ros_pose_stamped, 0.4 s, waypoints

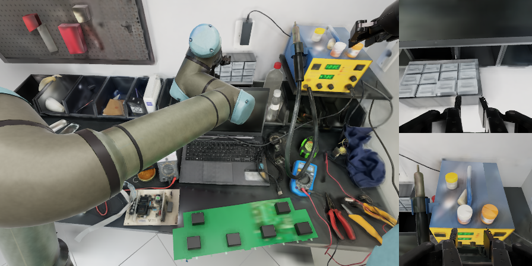R 672 -378 464, 64 1 -77, 0 -100 0, 39. L 780 40 322, 75 -3 -66, 4 100 0, 26. Camera 80 11 760, 62 8 -78, 9 -100 -3
right_pose: {position: {x: 0.6725, y: -0.3780, z: 0.4640}, orientation: {x: -0.940, y: -0.002, z: -0.341, w: 0.003}}
right_gripper: {position: 0.0389}
left_pose: {position: {x: 0.7802, y: 0.0405, z: 0.3219}, orientation: {x: 0.016, y: 0.910, z: -0.008, w: 0.413}}
left_gripper: {position: 0.0256}

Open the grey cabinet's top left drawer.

right_pose: {position: {x: 0.6720, y: -0.3778, z: 0.4641}, orientation: {x: -0.940, y: -0.001, z: -0.341, w: 0.003}}
right_gripper: {position: 0.0383}
left_pose: {position: {x: 0.7946, y: 0.0395, z: 0.3214}, orientation: {x: 0.010, y: 0.906, z: -0.007, w: 0.423}}
left_gripper: {position: 0.0260}
